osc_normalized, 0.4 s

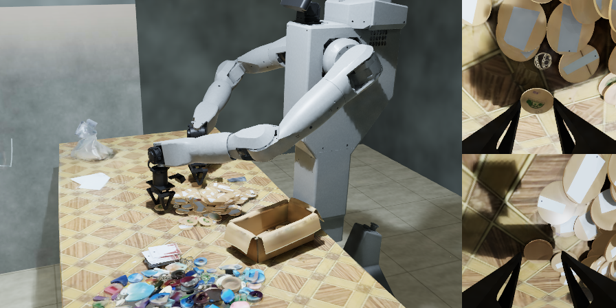R 443 -269 33, -2 0 -100, 11 99 0, 65. L 644 -94 27, 0 -1 -100, -34 94 -1, 53. Camera 1023 1691 894, -33 -88 -34, -94 35 0

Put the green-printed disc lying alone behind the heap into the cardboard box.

[-0.013, 0.005, 0.453, -0.002, -0.004, -0.002, -0.46, -0.255, 0.353, 0.205, 0.009, -0.005, -0.027, 0.06]
